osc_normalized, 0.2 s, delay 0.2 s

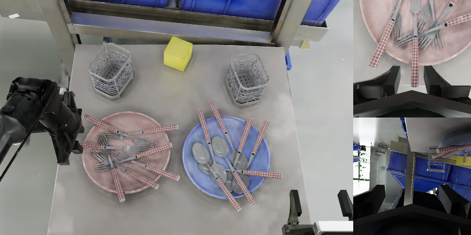R 186 -304 125, 98 -2 -21, 1 100 -8, 84. L 327 210 69, 4 -13 -99, -100 -5 -3, 37. Camera -2 8 860, 44 -3 -90, 1 -100 3

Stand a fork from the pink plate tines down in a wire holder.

[0.000, 0.000, 0.000, 0.000, 0.000, 0.000, -1.00, 0.003, 0.001, -0.023, 0.000, 0.000, 0.000, 0.14]
